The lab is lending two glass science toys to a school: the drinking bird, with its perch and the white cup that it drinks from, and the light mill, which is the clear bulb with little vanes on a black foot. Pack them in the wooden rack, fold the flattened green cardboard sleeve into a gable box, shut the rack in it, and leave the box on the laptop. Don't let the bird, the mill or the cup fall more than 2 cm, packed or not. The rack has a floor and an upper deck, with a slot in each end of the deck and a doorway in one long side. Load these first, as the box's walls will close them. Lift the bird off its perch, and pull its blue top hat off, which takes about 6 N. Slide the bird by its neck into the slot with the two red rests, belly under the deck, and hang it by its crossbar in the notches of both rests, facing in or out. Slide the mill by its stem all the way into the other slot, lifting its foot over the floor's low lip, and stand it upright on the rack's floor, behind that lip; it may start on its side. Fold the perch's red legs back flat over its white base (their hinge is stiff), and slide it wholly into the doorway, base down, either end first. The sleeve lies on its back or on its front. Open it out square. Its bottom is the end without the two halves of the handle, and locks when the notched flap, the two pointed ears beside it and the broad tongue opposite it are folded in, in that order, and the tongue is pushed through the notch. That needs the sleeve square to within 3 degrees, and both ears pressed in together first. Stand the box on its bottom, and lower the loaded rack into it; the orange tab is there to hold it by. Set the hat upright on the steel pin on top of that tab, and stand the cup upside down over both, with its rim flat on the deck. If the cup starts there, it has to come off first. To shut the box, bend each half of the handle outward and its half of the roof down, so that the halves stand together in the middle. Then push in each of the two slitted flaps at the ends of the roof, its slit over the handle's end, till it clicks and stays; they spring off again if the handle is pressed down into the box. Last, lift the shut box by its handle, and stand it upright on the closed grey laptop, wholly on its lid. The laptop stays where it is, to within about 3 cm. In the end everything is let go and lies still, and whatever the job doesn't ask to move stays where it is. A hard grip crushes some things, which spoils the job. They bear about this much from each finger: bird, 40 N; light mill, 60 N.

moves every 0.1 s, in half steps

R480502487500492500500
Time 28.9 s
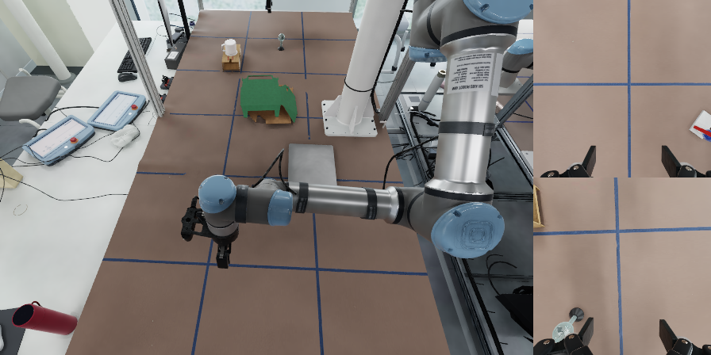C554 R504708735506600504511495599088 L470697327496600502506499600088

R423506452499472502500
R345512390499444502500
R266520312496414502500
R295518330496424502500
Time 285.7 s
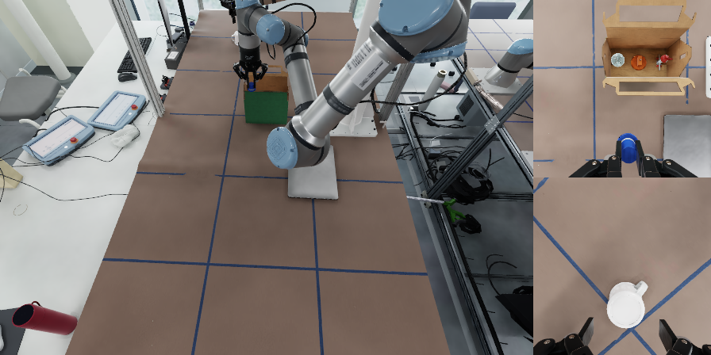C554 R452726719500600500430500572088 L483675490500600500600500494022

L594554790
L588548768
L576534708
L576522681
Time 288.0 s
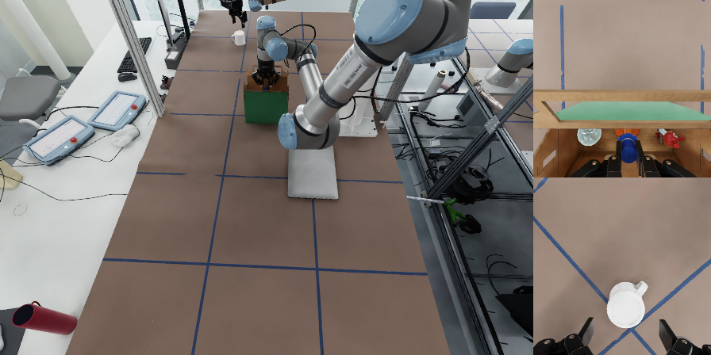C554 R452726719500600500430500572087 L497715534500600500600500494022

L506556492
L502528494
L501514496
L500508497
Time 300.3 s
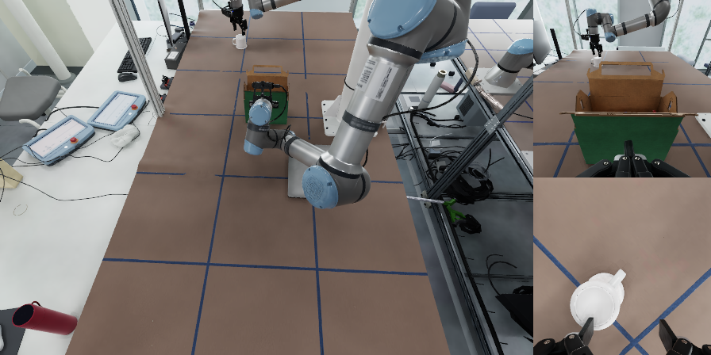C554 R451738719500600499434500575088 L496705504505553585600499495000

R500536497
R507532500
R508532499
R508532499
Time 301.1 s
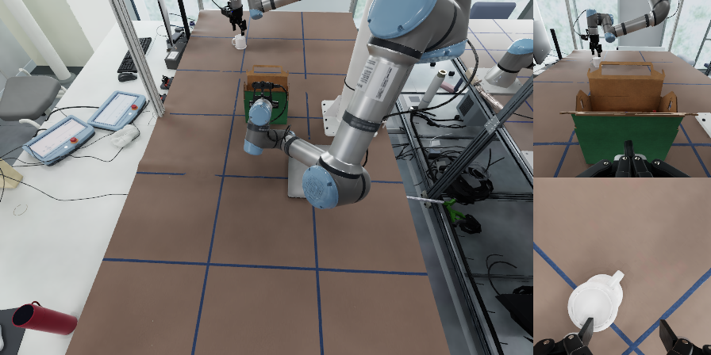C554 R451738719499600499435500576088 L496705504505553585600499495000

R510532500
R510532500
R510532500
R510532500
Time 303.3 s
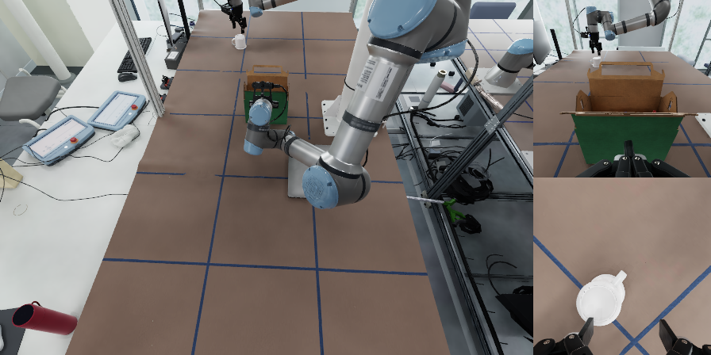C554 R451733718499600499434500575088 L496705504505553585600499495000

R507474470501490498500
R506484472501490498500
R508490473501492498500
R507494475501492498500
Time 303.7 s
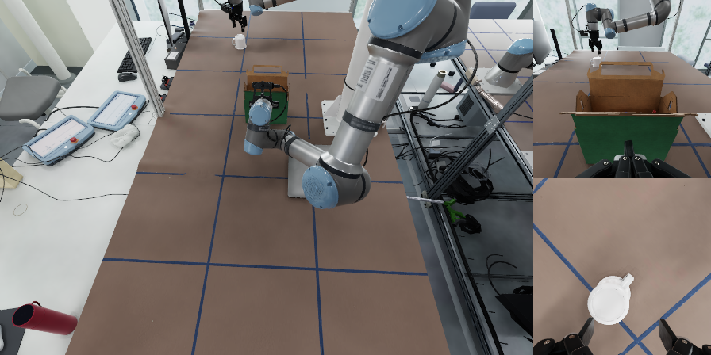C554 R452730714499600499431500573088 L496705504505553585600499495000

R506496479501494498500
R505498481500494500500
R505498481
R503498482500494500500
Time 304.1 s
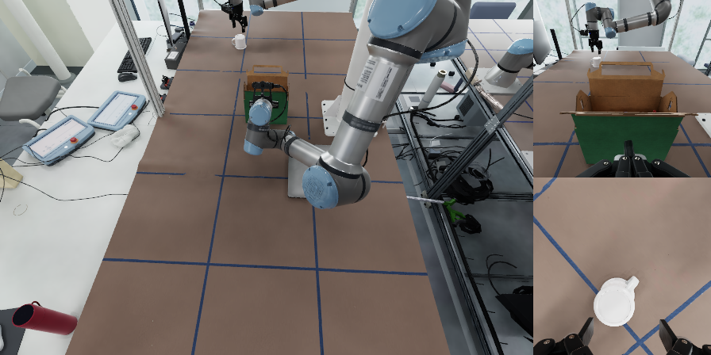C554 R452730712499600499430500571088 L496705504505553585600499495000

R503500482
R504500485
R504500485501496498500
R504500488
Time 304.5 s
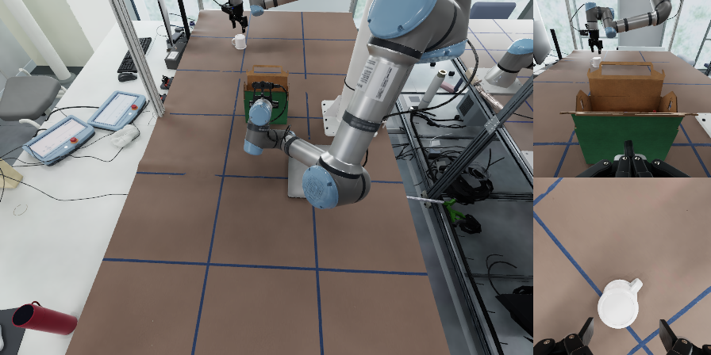C554 R453729710499600499428500570088 L496705504505553585600499495000

R504500488501496498500
R503500490
R503500490
R502500491502496501500
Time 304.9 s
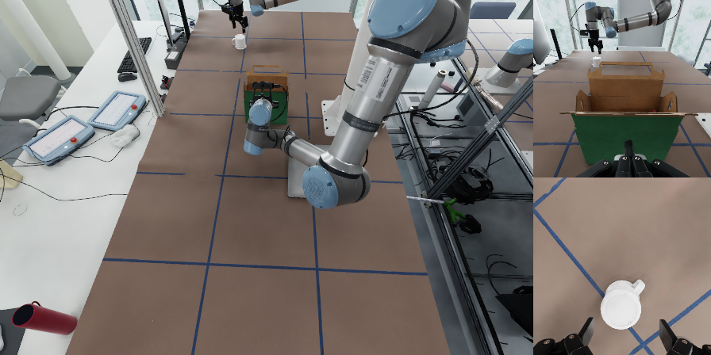C554 R453729709500600499428500569088 L496705504505553585600499495000

R502500491
R502500491
R502500491
R501500488500496500500
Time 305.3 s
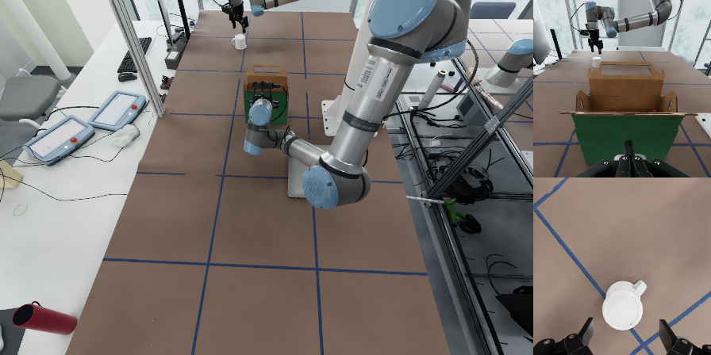C554 R453729708499600500427500568088 L496705504505553585600499495000

R501500488
R503502490
R502502491
R502502494
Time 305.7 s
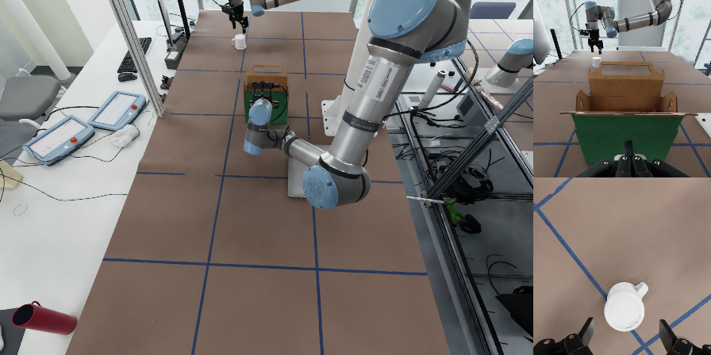C554 R453729708499600500426500567088 L496705504505553585600499495000

R501502496
R501502496
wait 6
R499502502
R499504502
R499506502
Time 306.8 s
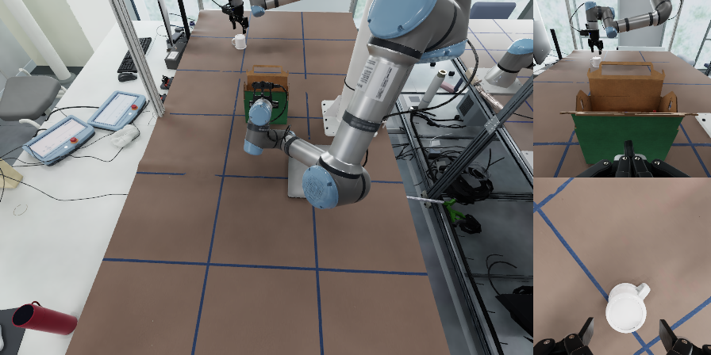C554 R453729707500600500426500567088 L496705504505553585600499495000

R499506502
R500508500
R500508500
R498508499
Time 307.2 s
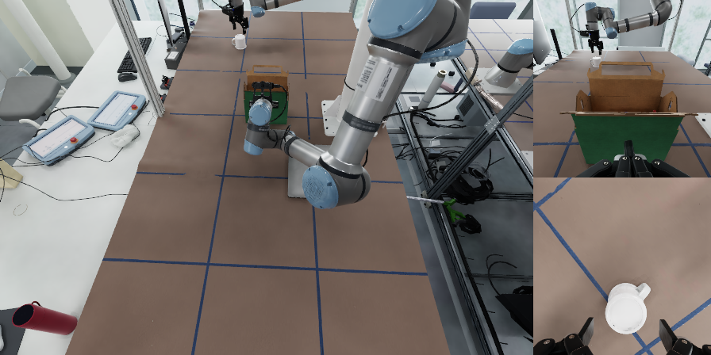C554 R454730707500600500426500567088 L496705504505553585600499495000

R500508500
R500508500500502500500
R498508499
R497508500
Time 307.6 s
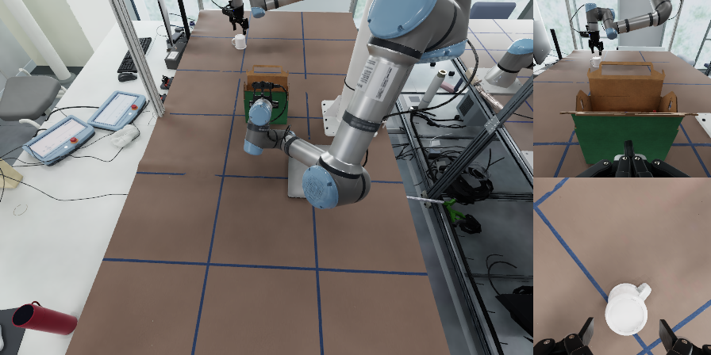C554 R454731707500600500426500568088 L496705504505553585600499495000

R497508500
R497506500
R498506499
R498506499
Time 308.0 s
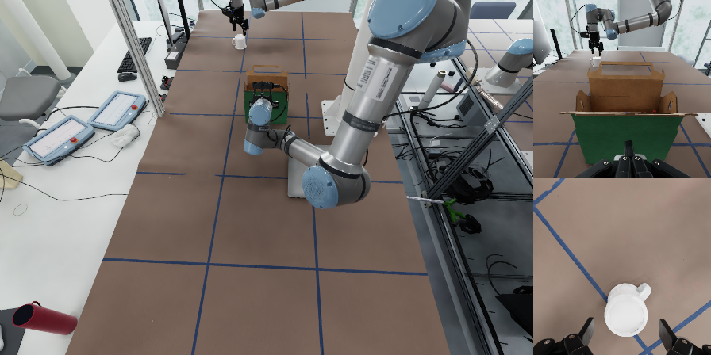C554 R454732707500600500427500568088 L496705504505553585600499495000

R498506499
R498508499
R498508499500502500500
R498508499
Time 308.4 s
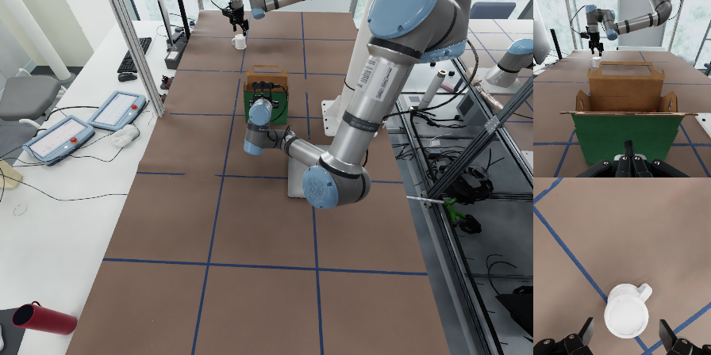C554 R454733707500600500427500568088 L496705504505553585600499495000

R498508499
R497508500
R497508500
R497508500
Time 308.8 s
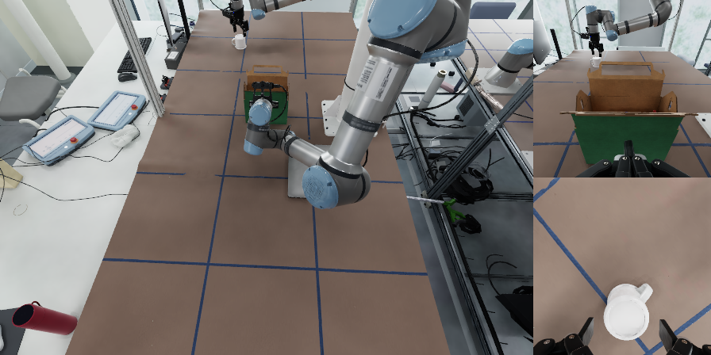C554 R454734707500600500427500569088 L496705504505553585600499495000

R498508499
R498508499
R497506498500502500500
R497506498
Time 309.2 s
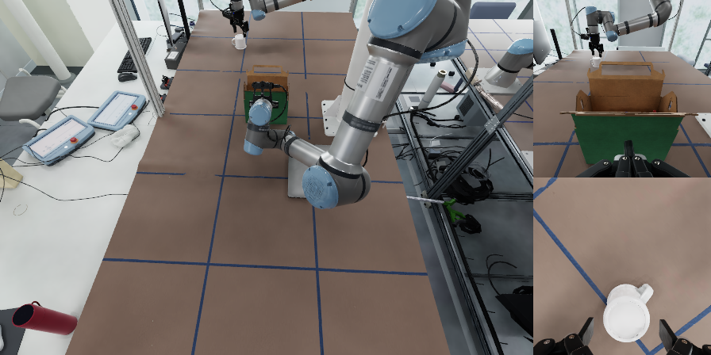C554 R454735707500600500427500569088 L496705504505553585600499495000

R497506498
R498506499
R498506499
R497508500
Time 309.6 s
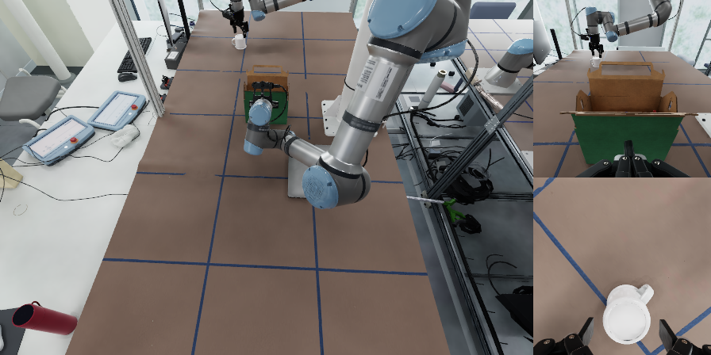C554 R454736707500600500428500569088 L496705504505553585600499495000

R497508500
R497508500
R498508499
R498508499500502500500
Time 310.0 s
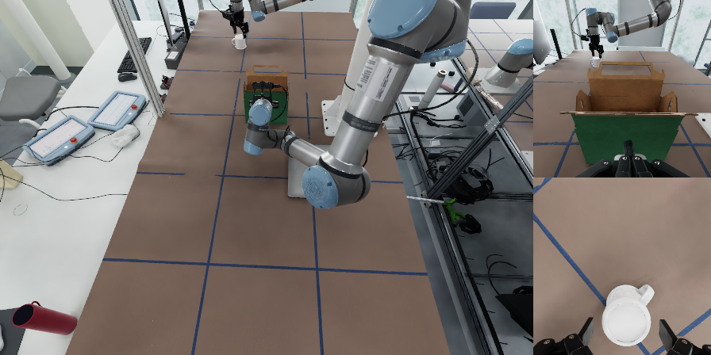C554 R454737707500600500428500569088 L496705504505553585600499495000

R498508499
R498508499
R498506499
R497506498
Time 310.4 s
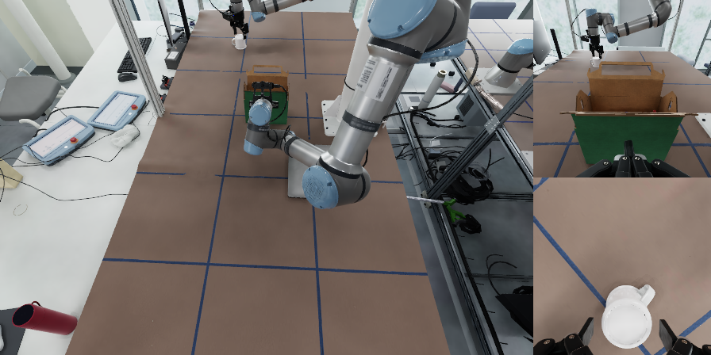C554 R454738707500600500429501570088 L496705504505553585600499495000

R497506498
R497506498
R497506500
R497508500502502501500
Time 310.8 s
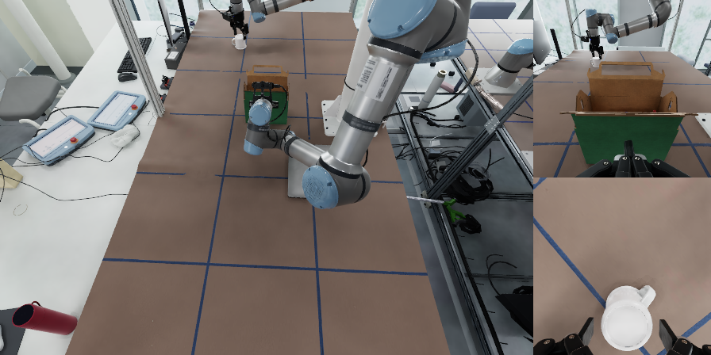C554 R454739707500600500429501570088 L496705504505553585600499495000

R497508500
R498508499
R498508499
R498508499
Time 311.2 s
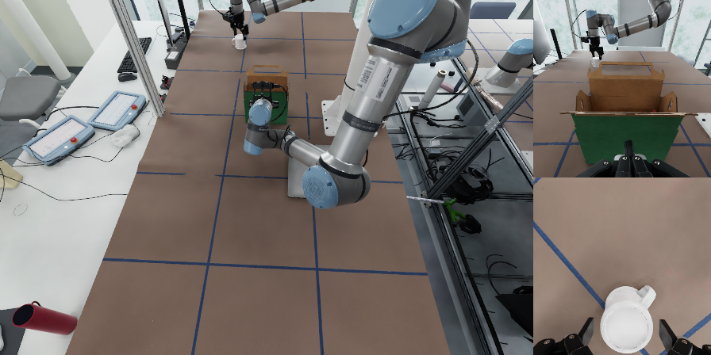C554 R454740707500600500429500571088 L496705504505553585600499495000

R498508499
R498508499
R498508499
R498508499500502500500
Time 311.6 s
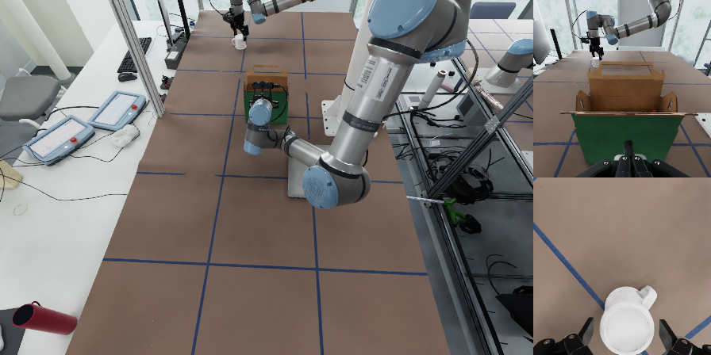C554 R454741707500600500429500571088 L496705504505553585600499495000

R498506499
R497504500
hold
hold
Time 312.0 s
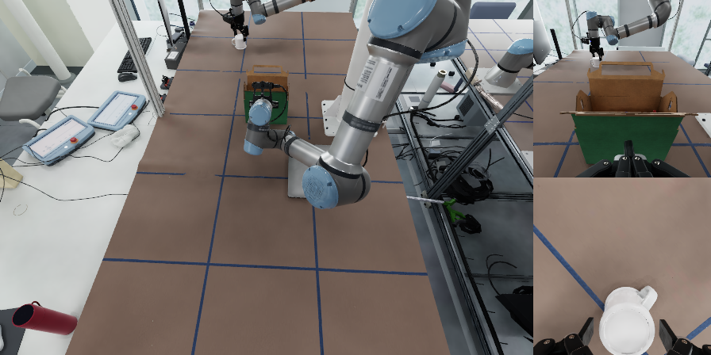C554 R454742707500600500430500572088 L496705504505553585600499495000

hold
hold
hold
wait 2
R500500500500500500460
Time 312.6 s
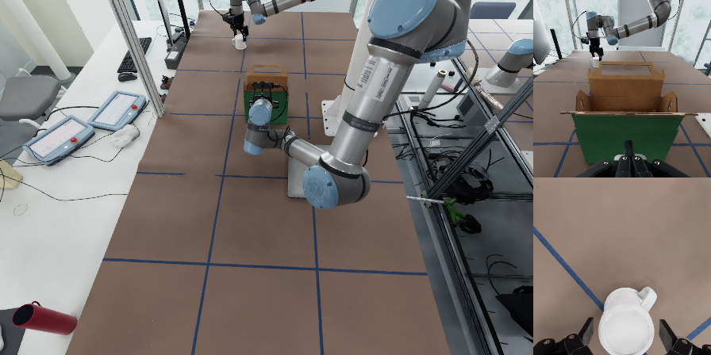C554 R453742707500600500430500572088 L496705504505553585600499495000

R500500500500500500460
R500500500500500500460
hold
R500500500500500500460
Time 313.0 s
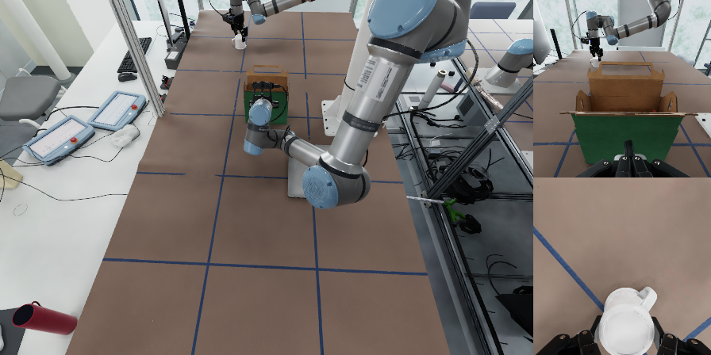C554 R453741707500600500430500572068 L496705504505553585600499495000

R500500500500500500460
R500500500500500500460
R501500498500500500460
hold
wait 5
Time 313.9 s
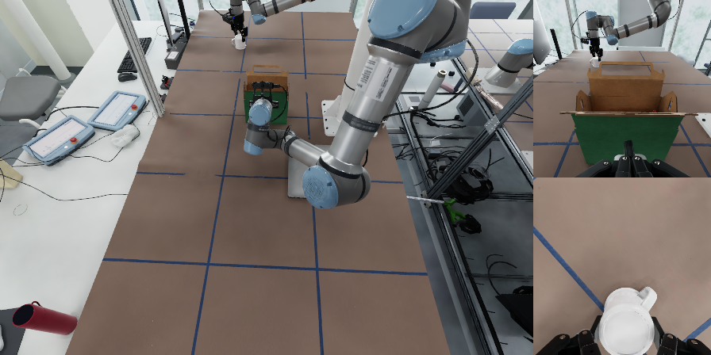C554 R453741707500600500430500571068 L496705504505553585600499495000

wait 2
R500454503
R499410502
R509378469
R516362436
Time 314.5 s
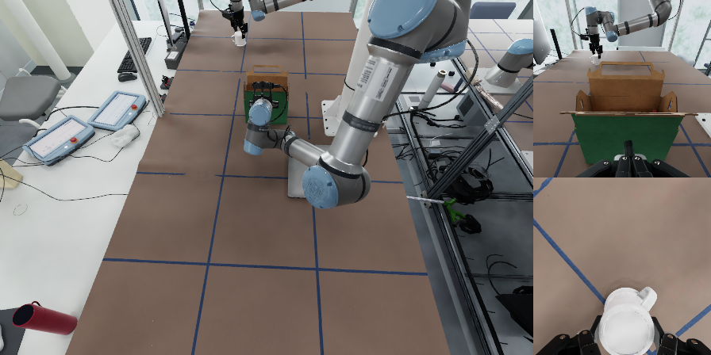C554 R454734706500600500430500572068 L496705504505553585600499495000

R525358404
R531360383
R526394407
R528394401
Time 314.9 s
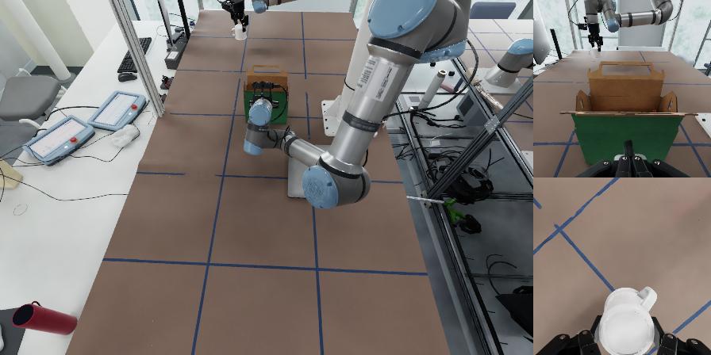C554 R457718694500600500430500571068 L496705504505553585600499495000

R529392396
R531384383
R534374373
R525400398
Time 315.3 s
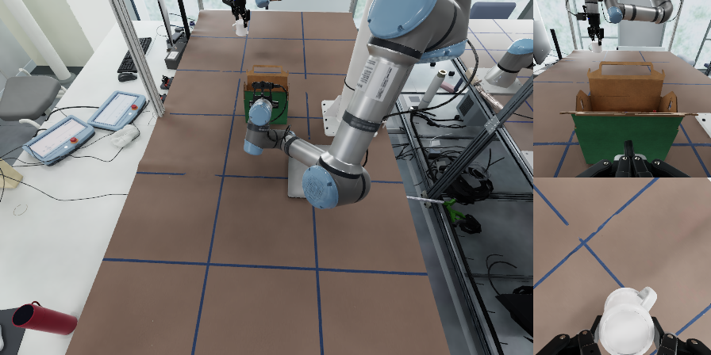C554 R460705681500600500430500572068 L496705504505553585600499495000

R524396395
R527394392
R530384382
R532374371
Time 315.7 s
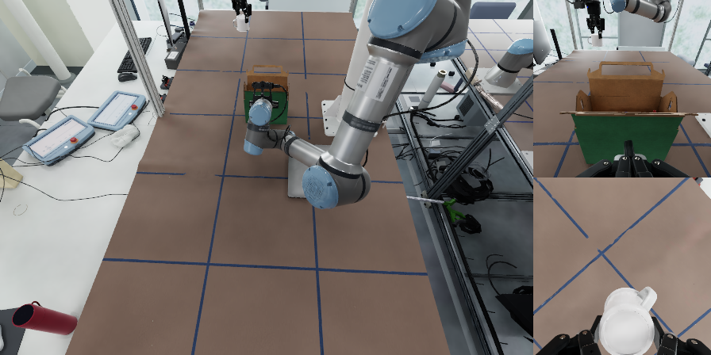C554 R464692668500600500430500572068 L496705504505553585600499495000

R525400398
R526396397
R527394392
R530382382
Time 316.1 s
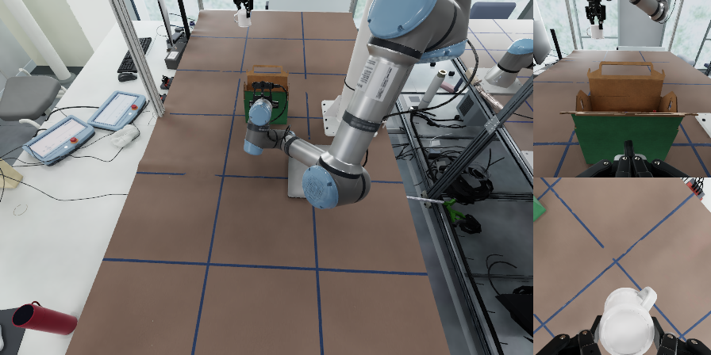C554 R467679655500600500430500572068 L496705504505553585600499495000

R532374371
R525400398
R519430429
R511458458
